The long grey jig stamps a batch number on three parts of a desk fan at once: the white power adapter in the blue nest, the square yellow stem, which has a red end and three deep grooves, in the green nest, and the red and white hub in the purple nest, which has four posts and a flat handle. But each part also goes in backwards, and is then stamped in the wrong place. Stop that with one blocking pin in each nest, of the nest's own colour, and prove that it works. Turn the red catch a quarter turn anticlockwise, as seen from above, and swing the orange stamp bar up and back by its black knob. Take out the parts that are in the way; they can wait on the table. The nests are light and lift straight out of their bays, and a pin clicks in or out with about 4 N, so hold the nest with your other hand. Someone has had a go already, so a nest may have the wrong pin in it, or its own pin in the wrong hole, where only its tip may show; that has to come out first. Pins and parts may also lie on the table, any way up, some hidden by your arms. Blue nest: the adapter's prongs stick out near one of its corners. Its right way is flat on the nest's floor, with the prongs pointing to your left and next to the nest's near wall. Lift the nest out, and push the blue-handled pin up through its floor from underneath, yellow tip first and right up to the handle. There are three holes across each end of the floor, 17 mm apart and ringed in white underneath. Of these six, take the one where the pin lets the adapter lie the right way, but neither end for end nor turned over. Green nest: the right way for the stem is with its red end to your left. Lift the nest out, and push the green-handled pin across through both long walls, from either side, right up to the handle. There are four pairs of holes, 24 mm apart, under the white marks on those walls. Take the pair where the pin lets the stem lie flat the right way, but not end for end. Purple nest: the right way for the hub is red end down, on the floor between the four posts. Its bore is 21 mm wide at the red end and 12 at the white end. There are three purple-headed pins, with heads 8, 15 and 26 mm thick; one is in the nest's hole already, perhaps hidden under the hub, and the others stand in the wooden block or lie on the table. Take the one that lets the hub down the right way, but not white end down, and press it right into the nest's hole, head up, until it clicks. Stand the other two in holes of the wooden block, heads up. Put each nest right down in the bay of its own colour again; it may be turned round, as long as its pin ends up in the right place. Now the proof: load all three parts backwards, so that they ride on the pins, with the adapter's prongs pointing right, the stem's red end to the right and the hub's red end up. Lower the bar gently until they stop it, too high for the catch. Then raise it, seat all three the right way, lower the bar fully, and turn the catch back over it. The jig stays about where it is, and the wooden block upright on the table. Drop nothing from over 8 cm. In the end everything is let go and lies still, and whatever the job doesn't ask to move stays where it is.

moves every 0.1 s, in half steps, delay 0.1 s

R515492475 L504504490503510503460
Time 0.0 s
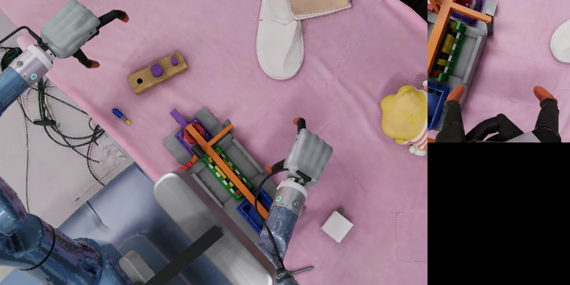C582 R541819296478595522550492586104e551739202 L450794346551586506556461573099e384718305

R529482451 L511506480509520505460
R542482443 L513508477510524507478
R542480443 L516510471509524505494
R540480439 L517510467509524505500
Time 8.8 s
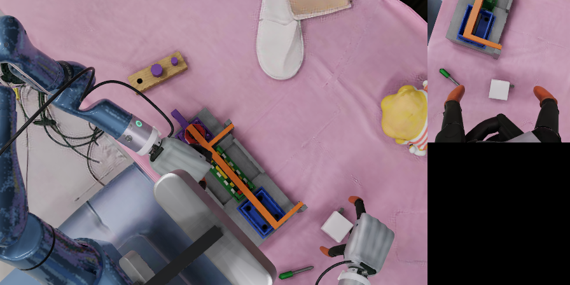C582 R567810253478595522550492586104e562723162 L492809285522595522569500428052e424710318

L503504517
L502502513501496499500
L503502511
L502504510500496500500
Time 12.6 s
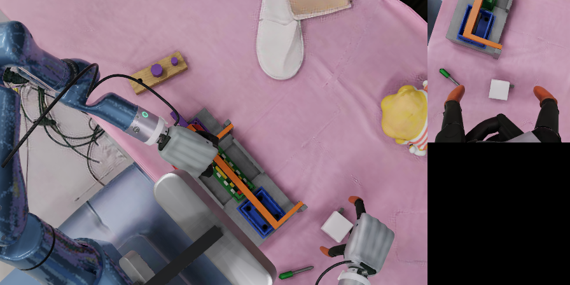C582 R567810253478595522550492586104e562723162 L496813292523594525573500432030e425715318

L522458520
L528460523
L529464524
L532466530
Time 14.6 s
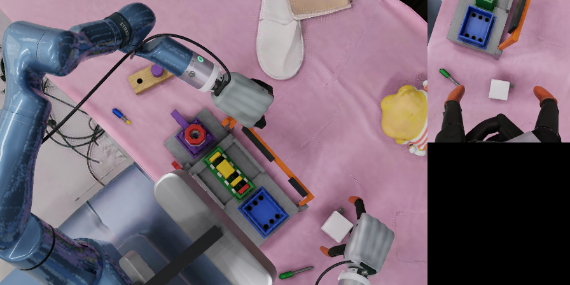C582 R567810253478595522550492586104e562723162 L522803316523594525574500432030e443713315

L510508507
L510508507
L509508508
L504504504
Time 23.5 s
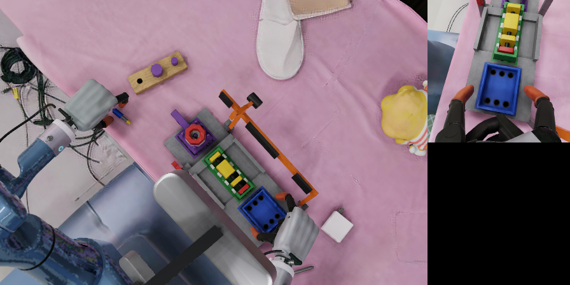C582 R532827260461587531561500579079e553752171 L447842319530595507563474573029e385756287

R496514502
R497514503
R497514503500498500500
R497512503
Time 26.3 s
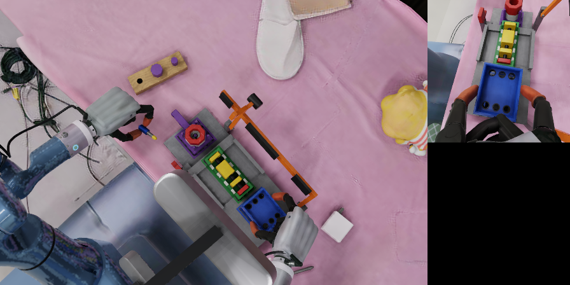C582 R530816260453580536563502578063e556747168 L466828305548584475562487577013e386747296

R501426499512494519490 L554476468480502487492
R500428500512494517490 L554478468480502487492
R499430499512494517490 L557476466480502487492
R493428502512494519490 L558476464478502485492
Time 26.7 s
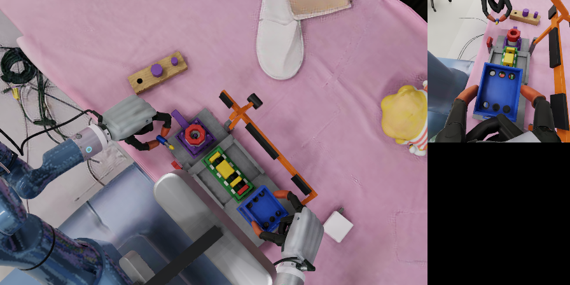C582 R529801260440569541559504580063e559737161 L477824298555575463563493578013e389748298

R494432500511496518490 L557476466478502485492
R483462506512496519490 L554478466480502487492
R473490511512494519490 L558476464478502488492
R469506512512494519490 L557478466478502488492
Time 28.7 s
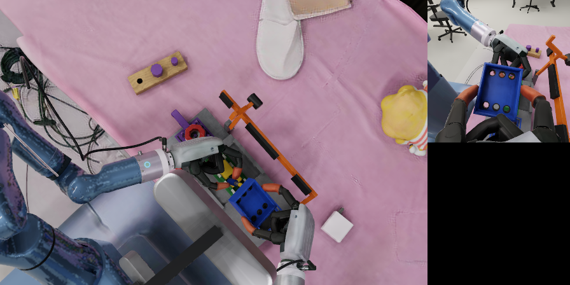C582 R524793262427551545555506584063e557738154 L513808275569524431568513572013e406757300

L508494497497500497492
L506494500
hold
hold
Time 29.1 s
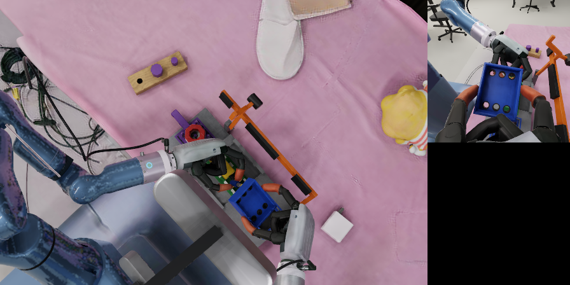C582 R524793262427551545555506584063e557738154 L514807274569523431568513572013e407757300

hold
L503496503503502500492
L503492503506502500492
L503492506
L504490504504502498492
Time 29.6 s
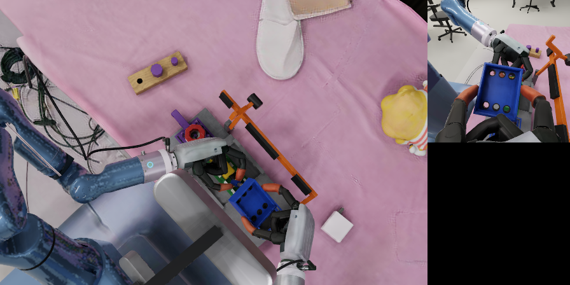C582 R524793262427551545555506584063e557738154 L515806274568524431569511572013e407757301

L503494503
hold
hold
hold
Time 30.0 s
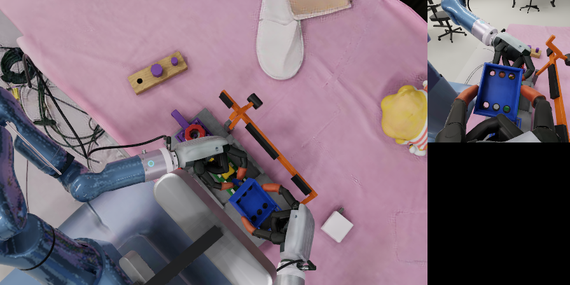C582 R524793262427551545555506584063e557738154 L515805275568525431569510571012e407757301

L501494499
L504488496
L506488497
L506488500
L507488498
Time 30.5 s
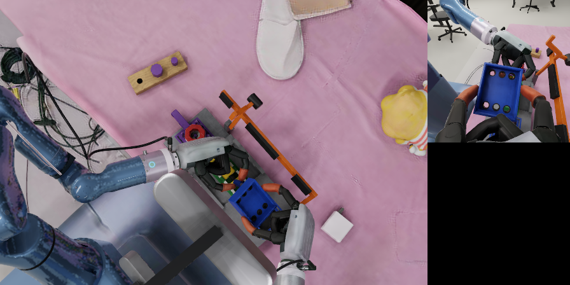C582 R524793262427551545555506584063e557738154 L516803274568525431570510571012e408756302

L506490497
L504490498
L506488497
L506490497
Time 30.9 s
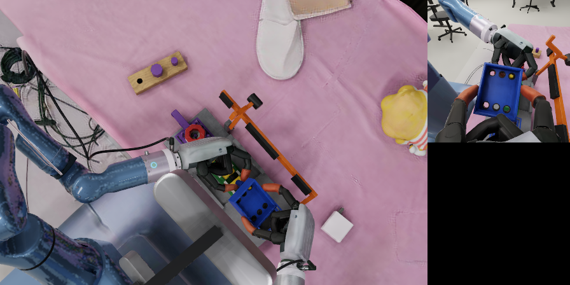C582 R524793263427551545555506583063e557738154 L517801274568525431569510571012e408756302

L504490496
L504490496
L504490496
L506490497
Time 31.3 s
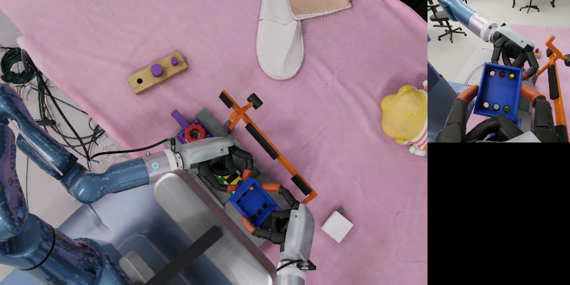C582 R524793263427551545555506584063e557738154 L518800273568525431569510571012e409756302

L506490497
L504490496
L504490496
L507488496
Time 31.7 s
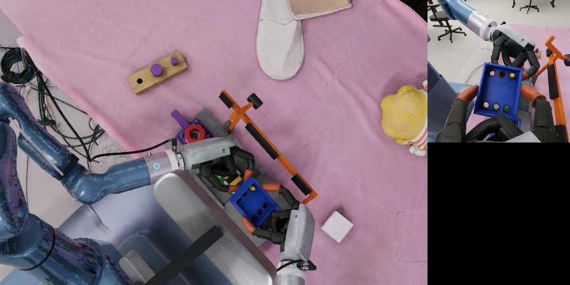C582 R524793263427551545555506583063e557738154 L518799273568526431569510572012e410756303

L504488496
L504490496
L504492496
L504492496
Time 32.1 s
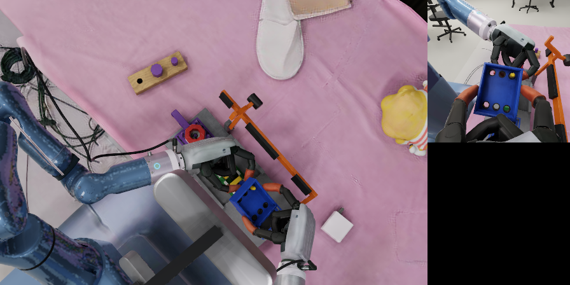C582 R524792263427551545555505583063e557738154 L519798273568526431569510572012e410755303

L504492496
L504492496
L504492496
L503492494
L500500500500500500492
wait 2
R499502499
R499502499 L500500500500500500523
R496502499 L500500500500500500523
R497502500 L500500500500500500511
R503496503 L497508503
R503496503 L497506503
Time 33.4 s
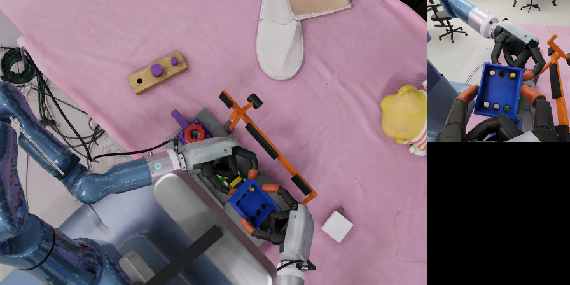C582 R523793262426551544554506584063e557737154 L519797273568525431569510571023e410755303

R503496503 L499506501
L499504501
hold
hold
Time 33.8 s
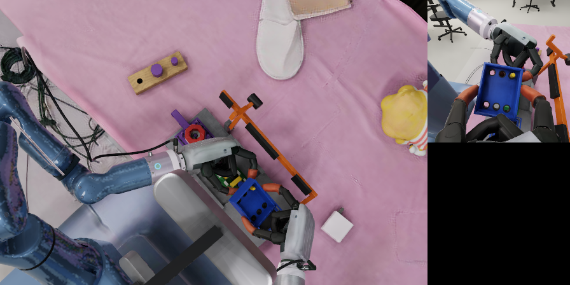C582 R524793263427551544555506584063e558737156 L519798273568525431569510572023e410755303

hold
R507522498493502488490 L492496509
R515546495484504474490 L485494516
R517560494479504472490 L479492519
R517564494479504472490 L478490518
R517562494484504474490 L468480531
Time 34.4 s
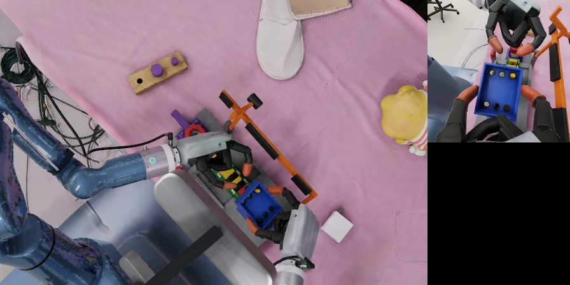C582 R528804262441571538558505581063e559739162 L516796277568525431569510572023e406751305

R515558495484504476490 L460468540
R511546497487504482490 L466470537
R504542498489504482490 L470466532
R506544497488502481490 L470464529
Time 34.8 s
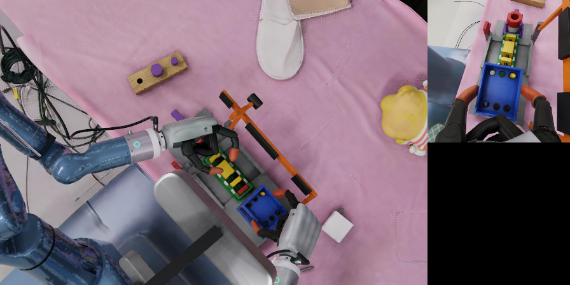C582 R531814261454583532561503579063e558743170 L508790284568525431569511572023e399741308

R503540497490502485490 L473466529
R501528499491502489490 L481476520
R499516499496502496490 L484484518
R500506500 L484490515
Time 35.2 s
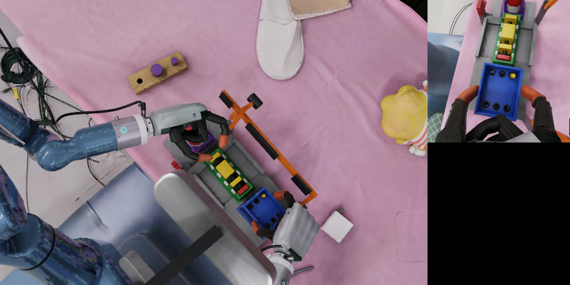C582 R531820261461588528562503578063e556747174 L504785289568525431569510572023e395733309

R503504497 L484494515
R501504496 L488496513
R500502497 L492498512
L492496509
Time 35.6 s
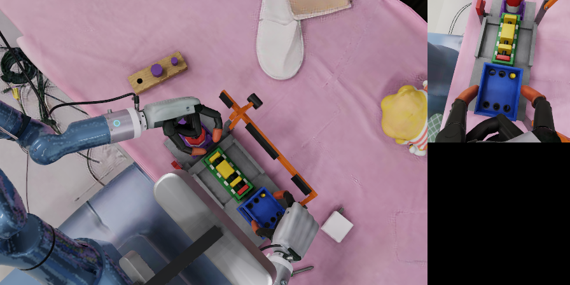C582 R531820261461588528562502578063e556748174 L501784291568525431569510572023e392730309

L492496509
L492498509
L492498509
L495498506
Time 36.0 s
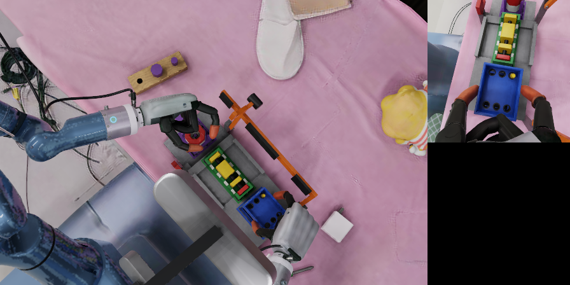C582 R531820261461588528562502578063e556748174 L500784293568525431569510572023e391728308

L497498503
hold
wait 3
R498504496497500497490
R497506494497500494490
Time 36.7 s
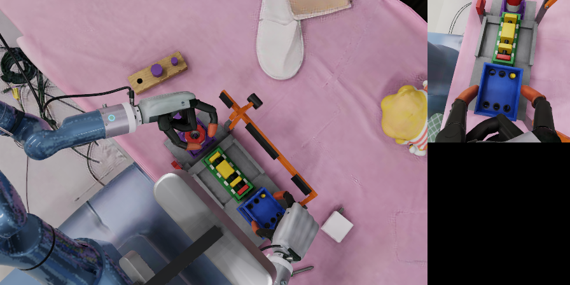C582 R531820260462589527562503578063e556748175 L499784293568526431569510572024e391727308

R494502497
R497504500
R499508501
R501512501
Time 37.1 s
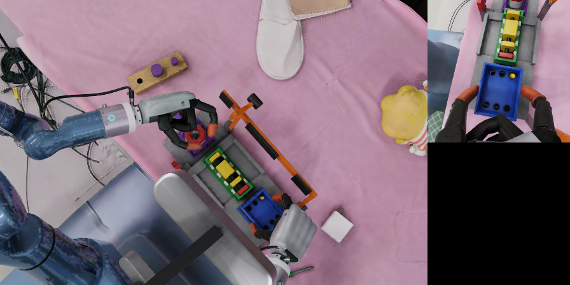C582 R531822260464589527562502578063e555749175 L499784293568526431569510572024e390727308

R501508501
R501508501
R500510500
R500512500
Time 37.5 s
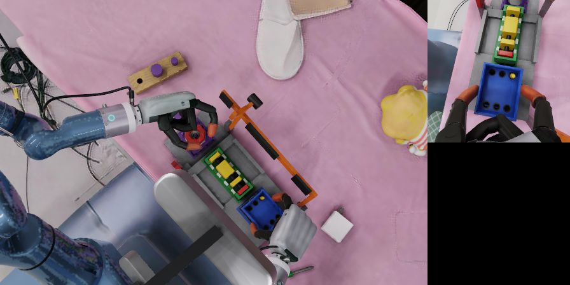C582 R531823260463589527562502578063e554750175 L499784293568525431569510572024e390727308

R501508501
R501506501
R500508500
R500512500
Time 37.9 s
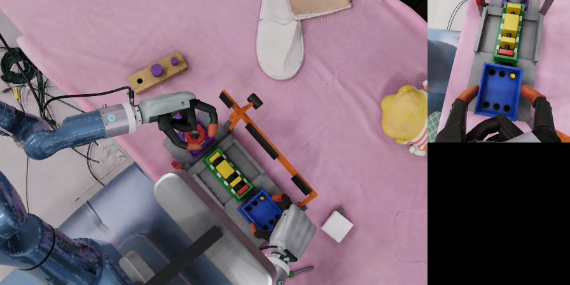C582 R531825260463589527562502578063e554751175 L499784293568525431569510572024e390727308

R500508500
R501508501
R500510503
R500512500
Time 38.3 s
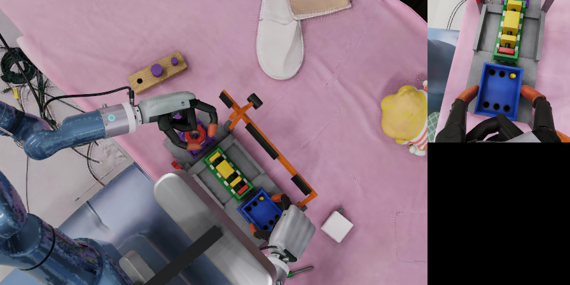C582 R531827260464589527562502578063e553752175 L499784293568525431569510572024e390727308

R500508500
R501508501
R501510501
R500512500
